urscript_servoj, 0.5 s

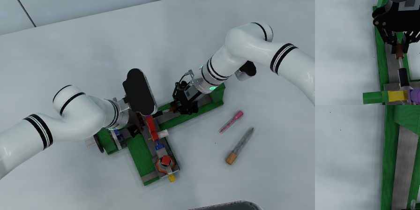R joints 58 99 -130 -41 -86 -63 -85, 363 -70 80, -5 44 -90, -99 -13 -1, 13. L joints -66 -89 153 74 97 46 -155, 349 35 102, 8 -30 -95, -99 -12 -5, 21. Camera 112 49 1063, 26 -7 -96, -26 -97 0
servoj([1.0054, 1.7340, -2.2722, -0.7080, -1.4957, -1.0982, -1.4892]) # right
rq_move(202) # right
servoj([-1.1480, -1.5473, 2.6741, 1.2896, 1.6895, 0.7974, -2.6984]) # left
rq_move(169) # left

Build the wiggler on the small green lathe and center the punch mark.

servoj([1.0162, 1.7432, -2.2752, -0.7142, -1.5004, -1.0935, -1.4672]) # right
rq_move(255) # right
servoj([-1.1487, -1.5471, 2.6734, 1.2910, 1.6904, 0.7987, -2.6986]) # left
rq_move(255) # left
